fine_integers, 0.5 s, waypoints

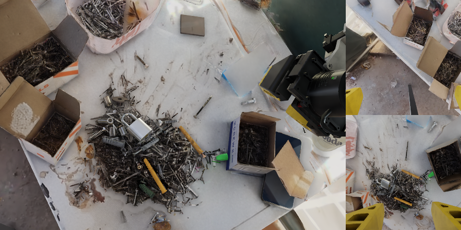R 280 -200 251, 25 27 -93, -21 -92 -33, 48. L 275 356 328, 51 2 -86, 2 -100 -1, 94. Camera -3 -7 718, 39 -9 -92, 27 -94 21
27974,-20000,25131,-27918,3642,-3100,4751,27512,35563,32781,-30183,-255,-8298,9440

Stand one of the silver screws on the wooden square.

29027,-10071,12717,-26833,10745,3396,1875,27511,35563,32781,-30183,-255,-8298,9440
